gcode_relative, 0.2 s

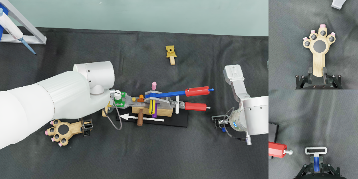R 516 -192 20, 30 7 -95, 20 -98 -1, 11. L 470 219 58, -9 23 -97, 94 34 0, 25. Camera 141 45 955, 45 4 -89, 8 -100 0

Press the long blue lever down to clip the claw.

T1 G91 G1 X0.9 Y-1.5 Z10.4 A1.8 B-0.2 C-0.7 S0.0
T2 G91 G1 X-2.0 Y-11.0 Z20.0 A-4.7 B-1.5 C1.0 S0.0
